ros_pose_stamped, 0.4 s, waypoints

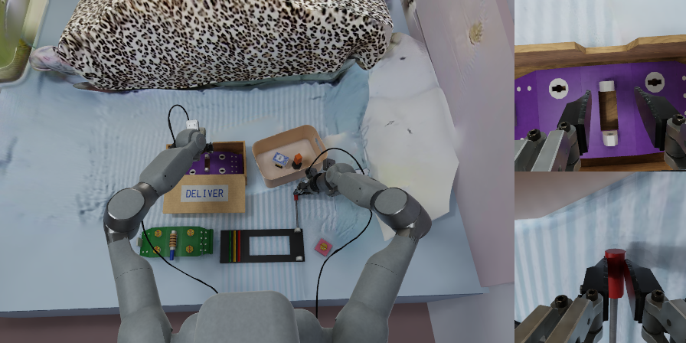R 561 -190 28, 10 42 -90, -2 -91 -42, 17. L 731 183 110, 34 -2 -94, 2 -100 3, 36. Camera 55 -22 1418, 40 -1 -91, -3 -100 -1
right_pose: {position: {x: 0.5609, y: -0.1901, z: 0.0285}, orientation: {x: -0.975, y: 0.021, z: -0.044, w: 0.216}}
right_gripper: {position: 0.0169}
left_pose: {position: {x: 0.7312, y: 0.1835, z: 0.1103}, orientation: {x: 0.985, y: 0.010, z: 0.170, w: 0.011}}
left_gripper: {position: 0.0359}

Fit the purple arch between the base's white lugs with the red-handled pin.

right_pose: {position: {x: 0.5611, y: -0.1902, z: 0.0285}, orientation: {x: -0.975, y: 0.022, z: -0.044, w: 0.216}}
right_gripper: {position: 0.0000}
left_pose: {position: {x: 0.7398, y: 0.1856, z: 0.1043}, orientation: {x: 0.985, y: 0.008, z: 0.171, w: 0.003}}
left_gripper: {position: 0.0357}
